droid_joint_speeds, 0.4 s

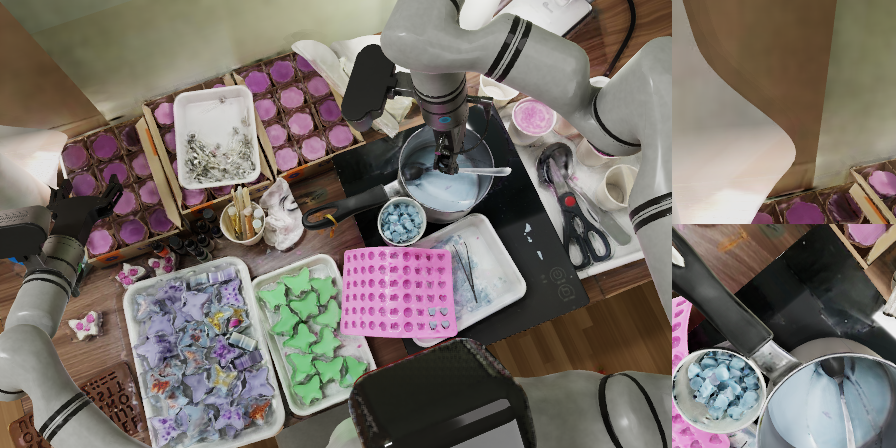R joints 77 86 -122 -57 -104 -111 171, 343 -203 207, -17 -21 -96, 77 -64 0, 23. L joints -20 -117 52 72 131 58 -132, 523 309 136, 78 -24 -58, -28 -96 3, 66. Camera 133 59 1008, 22 -9 -97, -37 -93 0

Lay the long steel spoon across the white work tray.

[0.07, 0.01, -0.06, 0.19, -0.02, -0.02, -0.24, 0.64, 0.00, 0.00, 0.00, 0.00, 0.00, 0.00, 0.00, 0.00]
